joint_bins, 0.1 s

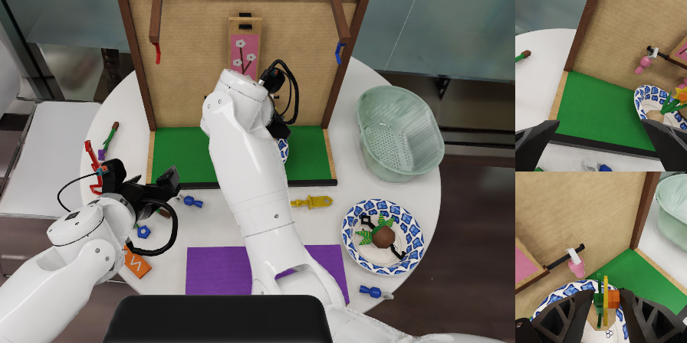R joints -57 -109 77 -80 43 42 -84, 572 -110 163, 57 -44 -70, -62 -79 -1, 19. L joints 96 -51 -68 -120 -73 16 40, 460 131 123, 86 -21 -47, 1 -91 42, 70. Camera 3 -3 847, 53 -8 -84, -6 -100 6

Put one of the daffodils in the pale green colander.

124 134 126 119 128 133 130 0 128 128 128 128 128 128 128 255
